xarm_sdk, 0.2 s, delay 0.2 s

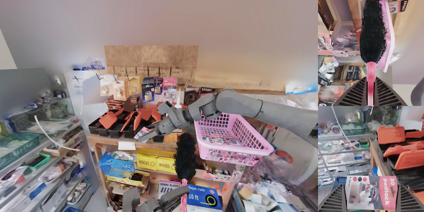R 393 95 136, 27 77 -57, 94 -33 0, 101. L 159 -72 53, 51 -86 -2, 1 -2 100, 12. Base. Camera -112 24 492, 93 0 -37, 1 -100 1
right.set_servo_cartesian([393.2, 95.1, 136.3, 179.8, -55.2, 70.7])
right.set_gripper_position(713)
left.set_servo_cartesian([158.8, -72.0, 52.7, 91.3, 0.0, 30.5])
left.set_gripper_position(85)
base.move(0.0, 0.0, 0.0)

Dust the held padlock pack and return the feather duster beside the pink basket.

right.set_servo_cartesian([393.5, 137.8, 107.9, 179.8, -59.6, 75.4])
right.set_gripper_position(635)
left.set_servo_cartesian([174.2, -87.4, 51.3, 91.0, -0.4, 30.8])
left.set_gripper_position(0)
